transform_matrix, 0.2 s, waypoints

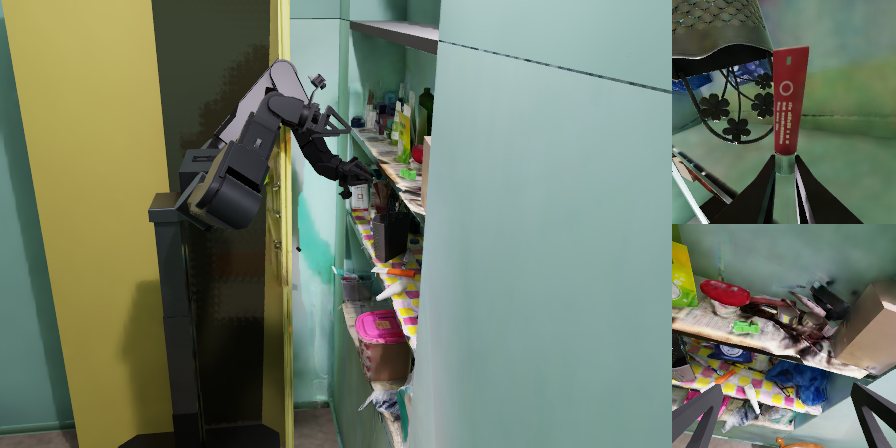R 345 -303 459, 93 0 -37, 10 -96 27, 99. L 504 106 217, 78 -60 -15, 62 75 23, 14. Camera 128 -1757 758, 13 93 -34, 99 -14 0
right matrix: 0.355 0.105 0.929 0.345 0.287 -0.958 -0.002 -0.303 0.890 0.267 -0.370 0.459; gripper: 0.099
left matrix: 0.024 0.623 0.782 0.504 0.274 0.748 -0.604 0.106 -0.961 0.229 -0.152 0.217; gripper: 0.014

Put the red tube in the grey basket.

left matrix: 0.006 0.553 0.833 0.497 0.173 0.820 -0.545 0.048 -0.985 0.147 -0.090 0.230; gripper: 0.000
